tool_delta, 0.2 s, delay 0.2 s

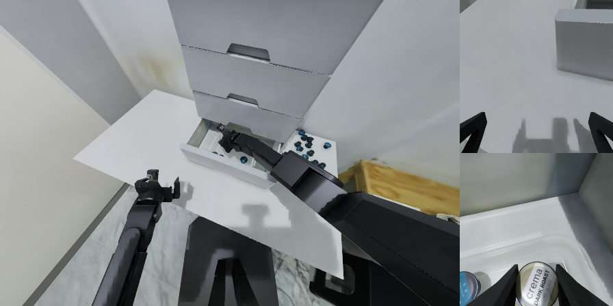R -27 567 418, -55 64 53, 61 -13 78, 35. L -252 513 178, -9 54 84, 99 15 1, 99. Base. Camera 655, 2 86 51, 100 -3 0

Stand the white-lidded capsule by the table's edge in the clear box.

R479497514500498501496 L500500500500500500500 B500500500
